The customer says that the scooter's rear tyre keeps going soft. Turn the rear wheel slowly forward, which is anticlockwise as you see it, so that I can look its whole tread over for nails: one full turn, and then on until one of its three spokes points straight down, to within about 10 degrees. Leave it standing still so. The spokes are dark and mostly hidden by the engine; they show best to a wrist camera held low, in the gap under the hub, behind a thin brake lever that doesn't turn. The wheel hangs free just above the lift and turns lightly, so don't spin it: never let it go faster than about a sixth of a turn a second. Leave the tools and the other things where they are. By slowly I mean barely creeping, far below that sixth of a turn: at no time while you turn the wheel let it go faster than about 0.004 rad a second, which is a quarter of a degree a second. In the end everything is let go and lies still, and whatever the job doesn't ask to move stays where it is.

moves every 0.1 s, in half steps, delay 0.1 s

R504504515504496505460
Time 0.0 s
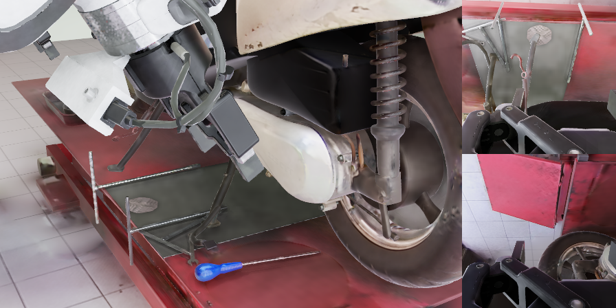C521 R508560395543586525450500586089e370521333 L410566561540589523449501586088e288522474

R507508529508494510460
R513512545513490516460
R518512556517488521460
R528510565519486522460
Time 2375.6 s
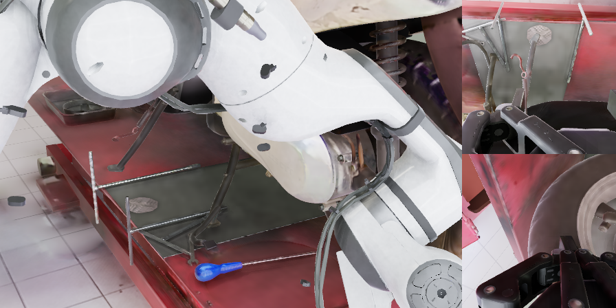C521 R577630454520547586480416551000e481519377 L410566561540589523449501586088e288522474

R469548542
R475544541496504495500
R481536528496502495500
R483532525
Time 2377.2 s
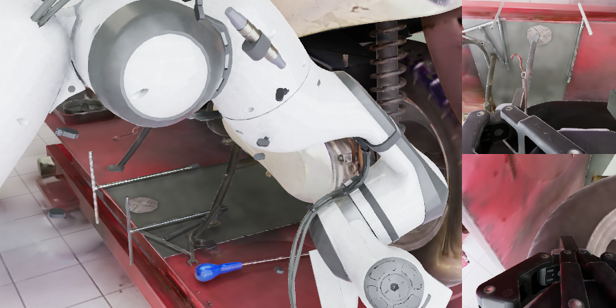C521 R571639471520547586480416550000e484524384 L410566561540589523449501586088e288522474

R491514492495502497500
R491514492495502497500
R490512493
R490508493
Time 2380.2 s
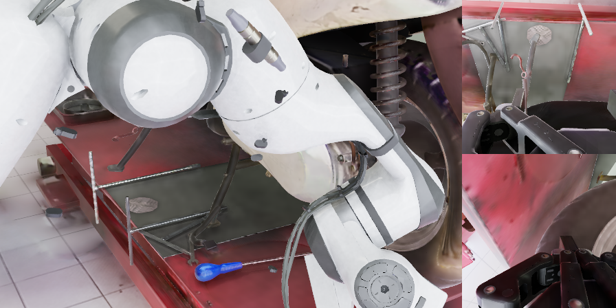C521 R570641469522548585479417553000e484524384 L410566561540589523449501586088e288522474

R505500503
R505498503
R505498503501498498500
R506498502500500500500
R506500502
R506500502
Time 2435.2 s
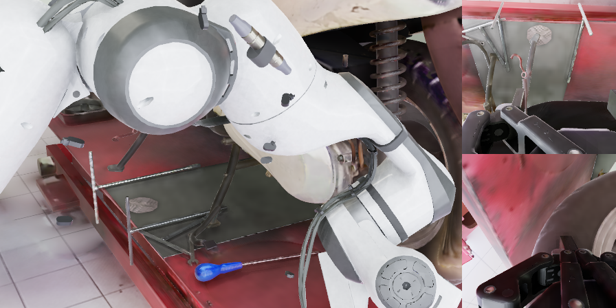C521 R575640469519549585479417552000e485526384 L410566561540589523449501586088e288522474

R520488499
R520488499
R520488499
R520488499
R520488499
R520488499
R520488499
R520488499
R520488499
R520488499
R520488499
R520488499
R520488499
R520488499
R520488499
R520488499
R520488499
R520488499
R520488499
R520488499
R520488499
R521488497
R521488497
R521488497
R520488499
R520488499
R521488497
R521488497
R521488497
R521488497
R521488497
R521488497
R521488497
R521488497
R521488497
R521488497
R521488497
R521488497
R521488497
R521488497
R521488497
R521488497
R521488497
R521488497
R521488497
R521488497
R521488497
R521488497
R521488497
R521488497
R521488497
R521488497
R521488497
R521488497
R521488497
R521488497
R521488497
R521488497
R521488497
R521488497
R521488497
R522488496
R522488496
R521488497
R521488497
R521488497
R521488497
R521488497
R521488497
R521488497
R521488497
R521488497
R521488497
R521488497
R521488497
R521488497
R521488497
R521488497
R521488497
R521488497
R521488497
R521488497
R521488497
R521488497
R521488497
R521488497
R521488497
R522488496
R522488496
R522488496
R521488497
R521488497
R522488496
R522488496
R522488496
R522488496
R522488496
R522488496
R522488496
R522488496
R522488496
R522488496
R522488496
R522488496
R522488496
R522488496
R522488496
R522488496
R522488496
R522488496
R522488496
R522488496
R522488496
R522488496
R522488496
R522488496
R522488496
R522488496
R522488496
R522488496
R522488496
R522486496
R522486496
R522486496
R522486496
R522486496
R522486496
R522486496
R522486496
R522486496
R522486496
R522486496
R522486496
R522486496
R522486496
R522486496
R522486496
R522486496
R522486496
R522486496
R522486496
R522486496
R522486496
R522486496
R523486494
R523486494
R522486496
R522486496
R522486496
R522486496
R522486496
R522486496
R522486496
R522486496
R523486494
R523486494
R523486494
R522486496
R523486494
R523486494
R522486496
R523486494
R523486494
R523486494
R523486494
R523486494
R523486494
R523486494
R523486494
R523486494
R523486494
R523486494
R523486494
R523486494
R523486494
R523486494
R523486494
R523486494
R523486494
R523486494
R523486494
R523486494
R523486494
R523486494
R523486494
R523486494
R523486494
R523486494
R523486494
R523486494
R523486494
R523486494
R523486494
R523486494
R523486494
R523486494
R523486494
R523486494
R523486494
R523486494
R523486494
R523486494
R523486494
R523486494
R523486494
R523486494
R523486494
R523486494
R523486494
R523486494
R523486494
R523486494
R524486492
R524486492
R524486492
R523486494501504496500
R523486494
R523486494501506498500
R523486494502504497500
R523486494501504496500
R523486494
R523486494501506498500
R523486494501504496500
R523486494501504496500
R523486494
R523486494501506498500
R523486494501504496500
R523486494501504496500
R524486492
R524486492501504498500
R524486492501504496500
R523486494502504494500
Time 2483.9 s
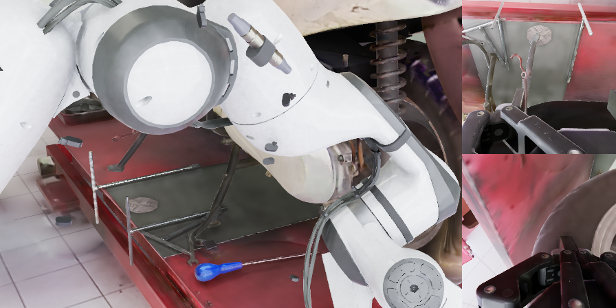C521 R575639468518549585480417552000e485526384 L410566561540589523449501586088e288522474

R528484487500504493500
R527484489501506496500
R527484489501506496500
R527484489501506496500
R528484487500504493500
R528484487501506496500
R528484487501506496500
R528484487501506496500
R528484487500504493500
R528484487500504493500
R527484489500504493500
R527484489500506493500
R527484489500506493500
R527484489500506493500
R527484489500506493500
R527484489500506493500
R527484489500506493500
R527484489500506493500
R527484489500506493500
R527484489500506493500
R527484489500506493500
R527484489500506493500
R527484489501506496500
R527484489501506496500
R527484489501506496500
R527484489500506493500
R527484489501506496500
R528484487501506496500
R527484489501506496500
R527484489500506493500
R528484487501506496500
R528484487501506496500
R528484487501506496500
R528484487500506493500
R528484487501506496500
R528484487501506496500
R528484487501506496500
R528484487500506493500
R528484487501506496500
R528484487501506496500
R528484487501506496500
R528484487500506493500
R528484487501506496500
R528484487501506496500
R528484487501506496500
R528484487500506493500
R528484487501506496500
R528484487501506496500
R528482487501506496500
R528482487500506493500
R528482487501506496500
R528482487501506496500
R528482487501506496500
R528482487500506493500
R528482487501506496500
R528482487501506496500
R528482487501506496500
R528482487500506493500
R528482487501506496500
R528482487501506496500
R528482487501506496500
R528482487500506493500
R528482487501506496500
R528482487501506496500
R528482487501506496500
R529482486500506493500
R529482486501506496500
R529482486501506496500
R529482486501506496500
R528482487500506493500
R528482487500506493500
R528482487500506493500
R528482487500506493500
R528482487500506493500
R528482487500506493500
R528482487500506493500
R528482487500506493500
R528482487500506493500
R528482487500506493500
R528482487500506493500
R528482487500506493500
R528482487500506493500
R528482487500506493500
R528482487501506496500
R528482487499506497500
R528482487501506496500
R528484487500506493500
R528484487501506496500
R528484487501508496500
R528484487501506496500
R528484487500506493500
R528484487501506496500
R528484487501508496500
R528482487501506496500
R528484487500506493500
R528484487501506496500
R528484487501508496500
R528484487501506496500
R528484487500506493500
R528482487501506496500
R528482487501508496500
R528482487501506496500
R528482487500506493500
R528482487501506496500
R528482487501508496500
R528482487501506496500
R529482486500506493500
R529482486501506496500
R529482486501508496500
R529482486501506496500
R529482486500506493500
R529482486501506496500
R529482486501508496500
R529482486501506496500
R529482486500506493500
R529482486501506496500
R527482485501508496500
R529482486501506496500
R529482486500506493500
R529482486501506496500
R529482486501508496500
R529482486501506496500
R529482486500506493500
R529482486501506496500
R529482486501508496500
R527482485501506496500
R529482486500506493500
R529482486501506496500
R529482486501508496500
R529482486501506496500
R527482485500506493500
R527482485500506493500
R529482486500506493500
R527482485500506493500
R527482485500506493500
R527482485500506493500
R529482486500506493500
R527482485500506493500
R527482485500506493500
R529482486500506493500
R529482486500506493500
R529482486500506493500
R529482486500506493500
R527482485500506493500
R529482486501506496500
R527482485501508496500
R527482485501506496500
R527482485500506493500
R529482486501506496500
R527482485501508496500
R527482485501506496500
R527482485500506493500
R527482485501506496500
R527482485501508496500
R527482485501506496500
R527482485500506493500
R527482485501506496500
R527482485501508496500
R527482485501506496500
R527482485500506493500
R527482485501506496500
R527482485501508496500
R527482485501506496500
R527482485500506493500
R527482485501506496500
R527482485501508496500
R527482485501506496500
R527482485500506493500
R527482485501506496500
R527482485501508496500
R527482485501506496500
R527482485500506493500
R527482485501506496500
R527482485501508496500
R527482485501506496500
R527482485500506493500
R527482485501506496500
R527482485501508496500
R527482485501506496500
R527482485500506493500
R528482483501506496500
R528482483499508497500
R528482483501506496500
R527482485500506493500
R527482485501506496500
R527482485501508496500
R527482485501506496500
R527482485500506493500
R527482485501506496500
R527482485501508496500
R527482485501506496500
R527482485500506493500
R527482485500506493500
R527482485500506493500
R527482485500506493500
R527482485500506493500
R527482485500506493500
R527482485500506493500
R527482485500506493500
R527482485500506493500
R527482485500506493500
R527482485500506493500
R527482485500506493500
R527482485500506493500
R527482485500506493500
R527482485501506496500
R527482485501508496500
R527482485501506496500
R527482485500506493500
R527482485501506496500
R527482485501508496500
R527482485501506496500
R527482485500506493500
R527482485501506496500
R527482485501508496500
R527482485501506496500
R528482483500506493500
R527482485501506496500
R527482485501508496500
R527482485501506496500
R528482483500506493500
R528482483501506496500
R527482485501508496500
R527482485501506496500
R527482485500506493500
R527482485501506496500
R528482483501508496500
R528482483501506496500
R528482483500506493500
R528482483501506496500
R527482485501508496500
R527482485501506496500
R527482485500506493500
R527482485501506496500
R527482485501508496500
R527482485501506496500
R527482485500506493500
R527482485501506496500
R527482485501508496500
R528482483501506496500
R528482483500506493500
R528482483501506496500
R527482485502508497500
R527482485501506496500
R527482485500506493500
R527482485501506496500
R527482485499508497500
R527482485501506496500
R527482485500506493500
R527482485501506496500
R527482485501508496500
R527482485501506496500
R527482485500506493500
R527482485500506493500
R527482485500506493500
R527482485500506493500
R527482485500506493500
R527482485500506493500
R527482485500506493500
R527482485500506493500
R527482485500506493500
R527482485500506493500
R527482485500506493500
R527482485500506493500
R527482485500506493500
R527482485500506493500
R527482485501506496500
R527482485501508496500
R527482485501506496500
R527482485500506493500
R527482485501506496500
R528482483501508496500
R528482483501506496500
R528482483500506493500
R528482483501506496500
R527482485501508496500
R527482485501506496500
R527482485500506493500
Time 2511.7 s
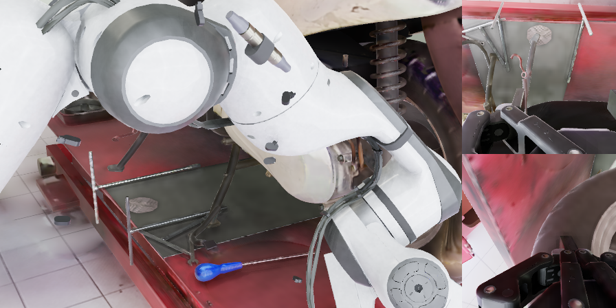C521 R576638467518549585479417552000e485525384 L410566561540589523449501586088e288522474

R527482485501506496500
R527482485501508496500
R528482483501506496500
R528482483500506493500
R528482483501506496500
R527482485502508497500
R527482485501506496500
R527482485500506493500
R527482485501506496500
R527482485502508497500
R527482485501506496500
R527482485500506493500
R527482485501506496500
R527482485502508497500
R527482485501506496500
R527482485500506493500
R527482485501506496500
R528482483502508497500
R528482483501506496500
R527482485500506493500
R527482485501506496500
R527484485499508497500
R527482485501506496500
R527482485500506493500
R527482485501506496500
R527482485501508496500
R527482485501506496500
R527482485500506493500
R527482485501506496500
R527482485501508496500
R527482485501506496500
R527482485500506493500
R528482483501506496500
R528482483501508496500
R528482483501506496500
R527482485500506493500
R527482485500506493500
R527482485500506493500
R527482485500506493500
R527482485500506493500
R527482485500506493500
R527482485500506493500
R527482485500506493500
R527482485500506493500
R527482485500506493500
R527482485500506493500
R527482485500506493500
R527482485500506493500
R527482485500506493500
R527482485501506496500
R527482485501508496500
R527482485501506496500
R527482485500506493500
R527482485501506496500
R528482483501508496500
R528482483501506496500
R528482483500506493500
R528482483501506496500
R527482485502508497500
R527482485501506496500
R527482485500506493500
R527482485501506496500
R527482485501508498500
R527482485501506496500
R527482485500506493500
R527482485501506496500
R527482485501508496500
R527482485501506496500
R527482485500506493500
R528482483501506496500
R527482485501508496500
R527482485501506496500
R527482485500506493500
R528482483501506496500
R528482483501508496500
R528482483501506496500
R527482485500506493500
R528482483501506496500
R528482483501508496500
R527482485501506496500
R527482485500506493500
R527482485501506496500
R528482483501508496500
R527482485501506496500
R527482485500506493500
R528482483501506496500
R528482483501508496500
R528482483501506496500
R528482483500506493500
R528482483501506496500
R527482485502508497500
R527482485501506496500
R527482485500506493500
R527482485501506496500
R527482485501508496500
R527482485501506496500
R527482485500506493500
R527482485500506493500
R527482485500506493500
R527482485500506493500
R527482485500506493500
R527482485500506493500
R527482485500506493500
R527482485500506493500
R527482485500506493500
R527482485500506493500
R527482485500506493500
R527482485500506493500
R527482485500506493500
R527482485500506493500
R528482483501506496500
R528482483501508496500
R527482485501506496500
R527482485500506493500
R527482485501506496500
R528482483502508497500
R528482483501506496500
R527482485500506493500
R527482485501506496500
R527482485501508496500
R527482485501506496500
R527482485500506493500
R527482485501508496500
R527482485501508496500
R527482485501508496500
R527482485500506493500
R527482485501508496500
R527482485502508497500
R527482485501508496500
R528482483500506493500
R528482483501508496500
R527482485501508496500
R528482483501506496500
R528482483500506493500
R528482483501508496500
R527482485502508497500
R528482483501508496500
R528482483500506493500
R528482483501508496500
R528482483502508497500
R528482483501508496500
R527482482500506493500
R527482482501508496500
R527482482501508496500
R527482482501508496500
R527482482500506493500
R527482482501508496500
R527482482501508496500
R527482482501508496500
R527482482500506493500
R527482482501508496500
R527482482501508496500
R527482482501508496500
R527482482500506493500
R527482482501508496500
R527482482501508496500
R527482482501508496500
R527482482500506493500
R527482482500506493500
R527482482500506493500
R527482482500506493500
R527482482500506493500
R527482482500506493500
R527482482500506493500
R527482482500506493500
R527482482500506493500
R527482482500506493500
R527482482500506493500
R527482482500506493500
R527482482500506493500
R527482482500506493500
R527482482501508496500
R527482482501508496500
R527482482501508496500
R527482482500506493500
R527482482501508496500
R527482482501508496500
R527482482501508496500
R527482482500506493500
R527482482501508496500
R527482482501508496500
R527482482501508496500
R527482482500506493500
R527482482501508496500
R527482482501508496500
R527482482501508496500
R527482482500506493500
R527482482501508496500
R527482482501508496500
R527482482501508496500
R528482480500506493500
R528482480501508496500
R528482480501508496500
R527482482501508496500
R527482482500506493500
R527482482501506496500
R527482482501508496500
R527482482501506496500
R527482482500506493500
R527482482501508496500
R527482482501508496500
R527482482501508496500
R527482482500506493500
R527482482501508496500
R527482482501508496500
R527482482501508496500
R527482482500506493500
R527482482501508496500
R527482482501508496500
R527482482501508496500
R527482482500506493500
R528482480501508496500
R528482480501508496500
R528482480501508496500
R527482482500506493500
R527482482501506496500
R527482482501508498500
R527482482501506496500
R527482482500506493500
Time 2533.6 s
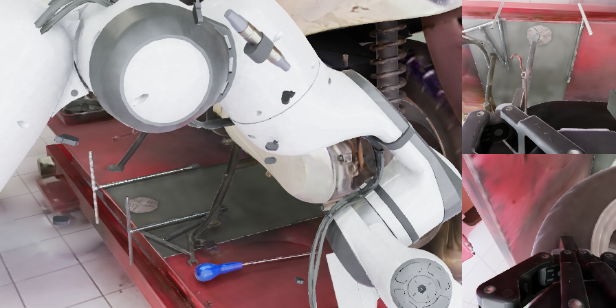C521 R576638466518549585479417552000e485525383 L410566561540589523449501586088e288522474

R527482482500506493500
R527482482500506493500
R527482482500506493500
R527482482500506493500
R527482482500506493500
R527482482500506493500
R527482482500506493500
R527482482500506493500
R527482482500506493500
R527482482500506493500
R527482482500506493500
R527482482500506493500
R527482482500506493500
R527482482501506496500
R527482482501508496500
R527482482501506496500
R527482482500506493500
R527482482501506496500
R527482482501508496500
R527482482501506496500
R527482482500506493500
R527482482501506496500
R527482482501508496500
R527482482501506496500
R527482482500506493500
R527482482501506496500
R527482482501508496500
R527482482501506496500
R527482482500506493500
R527482482501506496500
R527482482501508496500
R527482482501506496500
R527482482500506493500
R527482482501508496500
R527482482501508496500
R527482482501508496500
R527482482500506493500
R527482482501508496500
R527482482501508496500
R527482482501508496500
R527482482500506493500
R527482482501508496500
R527482482501508496500
R527482482501508496500
R527482482500506493500
R527482482501508496500
R527482482501508496500
R527482482501508496500
R527482482500506493500
R527482482501508496500
R527482482501508496500
R527482482501508496500
R527482482500506493500
R527482482501508496500
R527482482501508496500
R527482482501508496500
R527482482500506493500
R527482482501508496500
R527482482501508496500
R527482482501508496500
R527482482500506493500
R527482482500506493500
R527482482500506493500
R527482482500506493500
R527482482500506493500
R527482482500506493500
R527482482500506493500
R527482482500506493500
R527482482500506493500
R527482482500506493500
R527482482500506493500
R527482482500506493500
R527482482500506493500
R527482482500506493500
R527482482501508496500
R527482482501508496500
R527482482501508496500
R527482482500506493500
R527482482501508496500
R527482482501508496500
R527482482501508496500
R527482482500506493500
R528482480501508496500
R528482480501508496500
R528482480501508496500
R527482482500506493500
R527482482501506496500
R528482480501508496500
R527482482501508496500
R527482482500506493500
R527482482501508496500
R527482482499508497500
R527482482501508496500
R528482480500506493500
R527482482501506496500
R527482482501508496500
R527482482501506496500
R527482482500506493500
R527482482501506496500
R527482482501508496500
R527482482501506496500
R527482482500506493500
R527482482501506496500
R527482482501508496500
R527482482501508496500
R527482482500506493500
R527482482501506496500
R527482482501508496500
R527482482501508496500
R527482482500506493500
R527482482501508496500
R527482482501508496500
R527482482501508496500
R527482482500506493500
R527482482501508496500
R527482482501508496500
R527482482501508496500
R527482482500506493500
R527482482501508496500
R527482482501508496500
R527482482501508496500
R527482482500506493500
R527482482500506493500
R527482482500506493500
R527482482500506493500
R527482482500506493500
R527482482500506493500
R527482482500506493500
R527482482500506493500
R527482482500506493500
R527482482500506493500
R527482482500506493500
R527482482500506493500
R527482482500506493500
R527482482500506493500
R527482482501508496500
R528482480501508496500
R528482480501508496500
R527480482500506493500
R528482480501508496500
R528482480501508496500
R528482480501508496500
R527482482500506493500
R528482480501508496500
R528480480501508496500
R528480480501506496500
R527482482500506493500
R527482482501508496500
R527482482499508497500
R527482482501508496500
R527482482500506493500
R527482482501506496500
R527482482501508496500
R527482482501506496500
R527482482500506493500
R527482482501506496500
R527482482501508496500
R527482482501508496500
R527482482500506493500
R527482482501508496500
R527482482501508496500
R527482482501508496500
R527482482500506493500
R527482482501508496500
R527482482501508496500
R527482482501508496500
R527482482500506493500
R527482482501508496500
R527482482501508496500
R527482482501508496500
R527482482500506493500
R527482482501508496500
R527482482501508496500
R527482482501508496500
R527482482500506493500
R527482482501508496500
R527482482501508496500
R527482482501508496500
R527482482500506493500
R527482482501508496500
R527480482501508496500
R527480482501508496500
R527482482500506493500
R527482482500506493500
R527480482500506493500
R527480482500506493500
R527482482500506493500
R527482482500506493500
R527482482500506493500
R527482482500506493500
R527482482500506493500
R527482482500506493500
R527482482500506493500
R527482482500506493500
R527482482500506493500
R527482482500506493500
R527482482501508496500
R527482482501508496500
R527480482501508496500
R527480482500506493500
R527480482501508496500
R528480480499508497500
R528480480501508496500
R527480482500506493500
R527482482501506496500
